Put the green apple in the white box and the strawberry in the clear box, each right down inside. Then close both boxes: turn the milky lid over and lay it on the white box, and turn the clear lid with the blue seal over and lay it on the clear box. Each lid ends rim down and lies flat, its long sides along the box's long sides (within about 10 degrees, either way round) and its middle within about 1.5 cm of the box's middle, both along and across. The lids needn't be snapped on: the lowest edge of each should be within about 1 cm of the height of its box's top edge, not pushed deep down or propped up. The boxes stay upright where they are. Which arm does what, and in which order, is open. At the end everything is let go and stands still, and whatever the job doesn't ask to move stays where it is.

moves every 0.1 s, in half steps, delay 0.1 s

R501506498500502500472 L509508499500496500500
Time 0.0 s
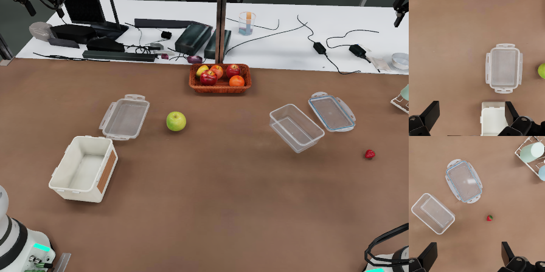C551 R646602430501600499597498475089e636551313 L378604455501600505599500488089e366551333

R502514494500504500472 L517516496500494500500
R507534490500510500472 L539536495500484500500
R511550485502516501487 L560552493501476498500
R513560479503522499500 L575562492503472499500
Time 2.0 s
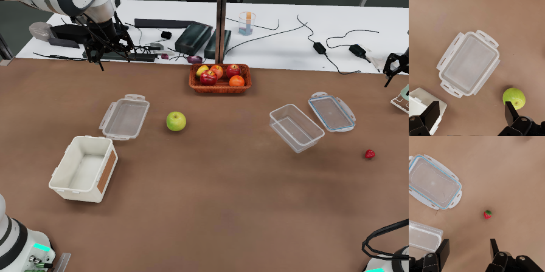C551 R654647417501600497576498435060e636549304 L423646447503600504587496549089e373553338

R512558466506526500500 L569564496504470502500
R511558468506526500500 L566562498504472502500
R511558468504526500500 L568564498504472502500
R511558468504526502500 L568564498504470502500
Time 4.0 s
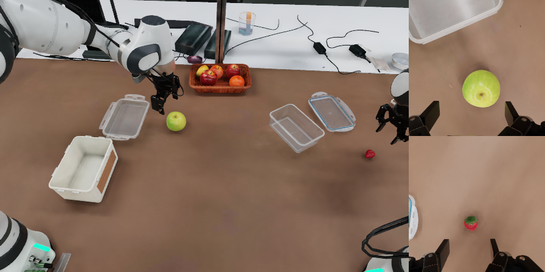C551 R662689403500600498543498410060e639551313 L464687439502600504549496587089e391569358

R502514501504506502500 L520512515506498502500
R502514501504506502500 L520514515
R502510501502506501500 L517510516
R499508502 L513506516
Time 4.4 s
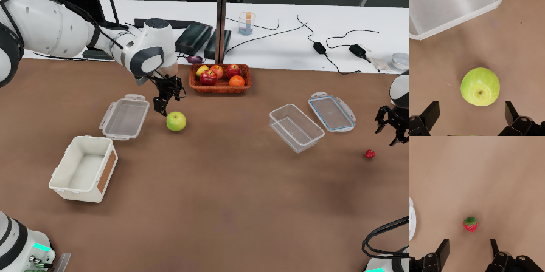C551 R662691403500600498542499409060e639551314 L466689439502600504549496587089e392570358

R499504502 L508500516
R501502503 L506498516506498500500
R500502504 L506498516506498500500
R500502504 L505498515
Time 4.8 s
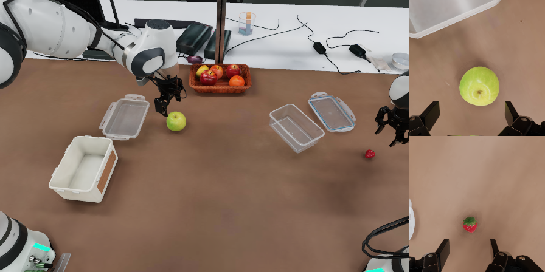C551 R662692403500600498542498409060e639551314 L467690439502600504549495587089e392570359

L504498510
L503500508
L502500505
hold
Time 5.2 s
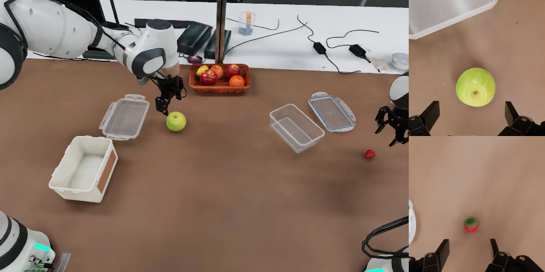C551 R662692403500600499540499409060e640551314 L468689440502600506548494587089e393571359

hold
hold
hold
hold
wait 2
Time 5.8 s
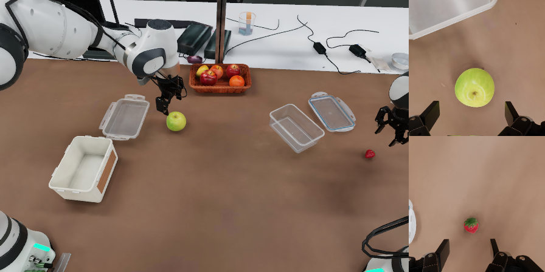C551 R662692403500600499540499408060e640551315 L468690441502600506548494587089e393571359

R500510500 L500510500
R500520500 L502520501
R497548501 L503548503
R497574501 L505576504
R497584503 L507584505
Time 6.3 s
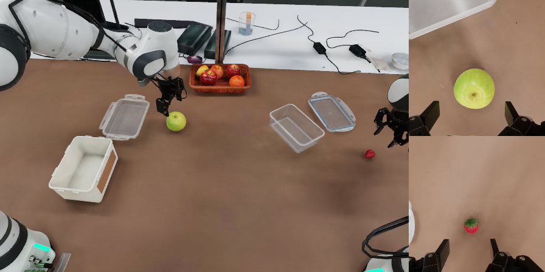C551 R662695403500600500540500408060e640552317 L468693441502600507548493587089e394572360

R498586504 L507584505
R500576504 L507572505
R500562504 L506556507
R501540507 L504536506
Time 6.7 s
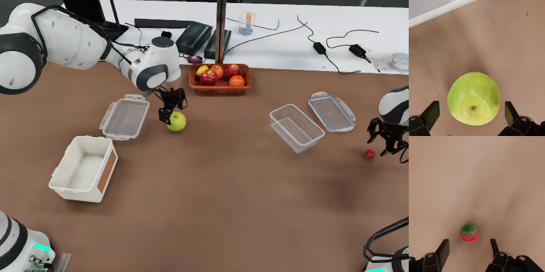C551 R661707403500600500540500408060e642555325 L468705441502600506549494587089e396578364

R502530510 L502526505
R502522510 L500520504
R502520512 L500518504
R502520510 L500520504
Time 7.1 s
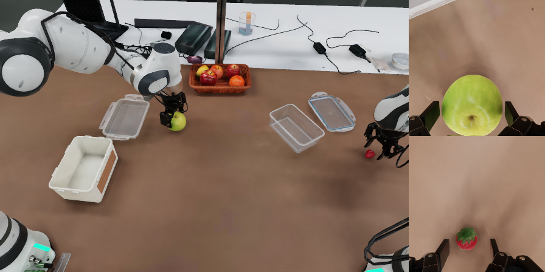C551 R661712402500600499540499408060e643558330 L469710442502600506549494587089e398581366

R502522510 L500520504
R502518510 L501516503
R502518510 L501516503
R502518510 L501516503
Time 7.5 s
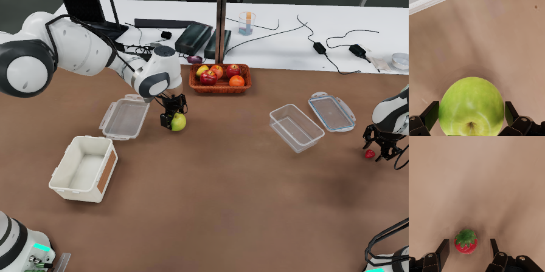C551 R661715402500600499540499408060e643559332 L468713442502600506549494587089e398582367

R504514510 L501512503
R504508510 L501508503
R504504510
R502502510
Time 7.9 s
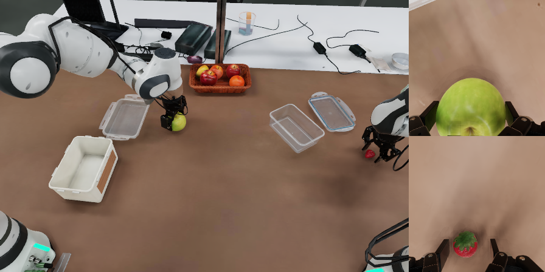C551 R661717402500600499540499408060e644560333 L469715442502600506549494587089e399583368

R502502510
R502502510
R501502507
R502502505
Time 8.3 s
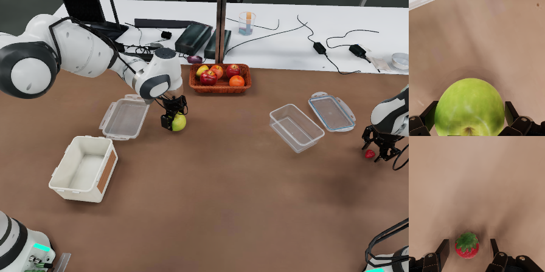C551 R661717403500600500540500408060e644560334 L469715443502600506548494587089e399583368

hold
hold
hold
hold
